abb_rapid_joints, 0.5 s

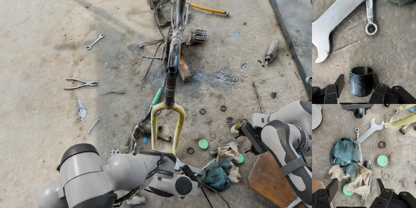R joints 63 -33 -72 -129 -16 102 -124, 412 -374 279, -21 28 -94, 80 60 0, 70. L joints -24 23 -36 -142 37 156 -45, 195 -108 24, 2 2 -100, -75 -66 -3, 55. Camera 163 -11 1253, 37 6 -93, 16 -99 0
T_ROB_R: MoveAbsJ [63.0,-33.4,-71.5,-128.7,-16.3,102.4,-123.6], vmax, fine, tool0;
T_ROB_R: g_MoveTo 70.5;
T_ROB_L: MoveAbsJ [-23.9,22.5,-35.9,-142.1,37.1,155.7,-44.6], vmax, fine, tool0;
T_ROB_L: g_MoveTo 55.5;

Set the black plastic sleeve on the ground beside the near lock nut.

T_ROB_R: g_MoveTo 70.2;
T_ROB_L: MoveAbsJ [-24.7,23.3,-35.3,-141.9,36.9,156.9,-45.8], vmax, fine, tool0;
T_ROB_L: g_MoveTo 2.9;
